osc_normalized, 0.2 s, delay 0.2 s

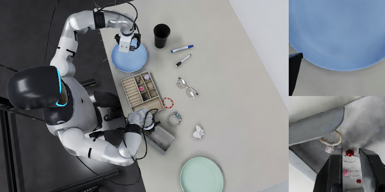R 286 -161 17, 8 -33 -94, 96 28 -1, 15. L 290 268 113, -1 1 -100, -91 41 1, 83. Camera 241 -213 913, 7 25 -97, 97 -26 0

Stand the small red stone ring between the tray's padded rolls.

[0.000, 0.000, 0.000, 0.000, 0.000, 0.000, 1.00, 0.000, 0.000, 0.000, 0.000, 0.000, 0.000, -1.00]
